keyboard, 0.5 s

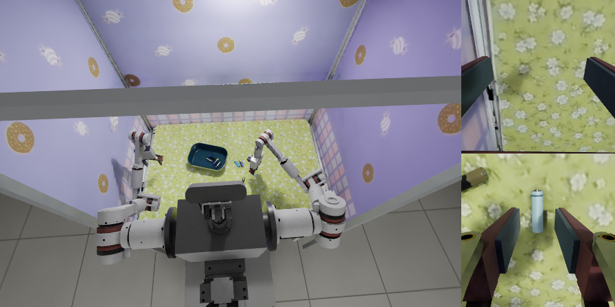R 131 1243 589, -1 100 0, 55 0 83, 32. L -469 1190 608, 2 100 2, 100 -2 6, 78. Camera 1298, -1 87 50, 100 1 0

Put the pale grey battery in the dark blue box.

R> d1 f2 l1
